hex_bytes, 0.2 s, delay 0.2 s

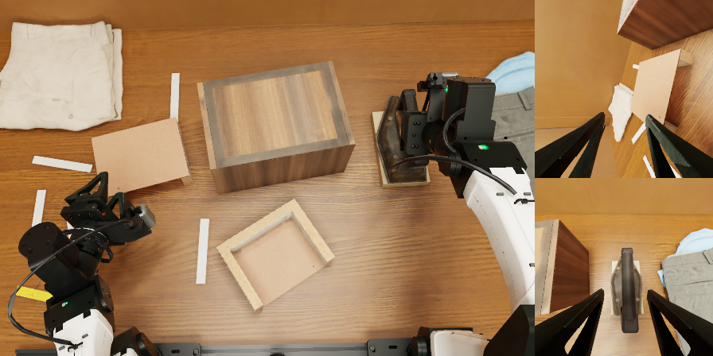R 272 728 375, -1 77 64, 100 -1 2, 59. L -283 753 261, 10 33 94, 26 90 -35, 54. Camera 907, -1 94 35, 100 1 0

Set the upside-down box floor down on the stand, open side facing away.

8088067FF8008008006077DE9208828148878EE82D
